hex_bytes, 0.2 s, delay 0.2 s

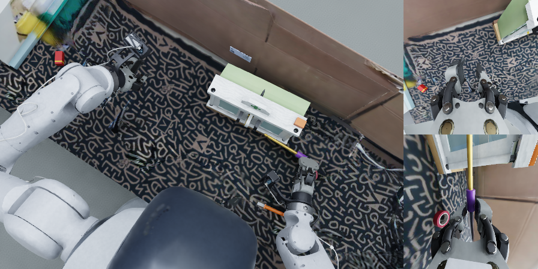R 317 1171 117, 24 31 92, 22 -94 26, 17. L -169 1054 358, 45 79 42, 68 0 -73, 23. Camera 1272, 0 99 17, 100 0 0

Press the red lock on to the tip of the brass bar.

81880A8427D18297C0FFF800800800800800800CD1
